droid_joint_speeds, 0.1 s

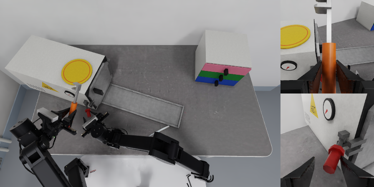R joints 73 133 92 26 28 5, 267 283 121, 69 67 -27, 71 -71 3, 42. L joints 41 45 62 -62 58 41, 228 292 312, 82 -41 -40, -45 -89 0, 22. Camera -3 3 982, 42 0 -91, 0 -100 0

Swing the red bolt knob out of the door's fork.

[0.07, 0.17, 0.32, -0.20, 0.26, 0.09, 0.53, 0.00, 0.00, 0.00, 0.00, 0.00, 0.00, 1.00]
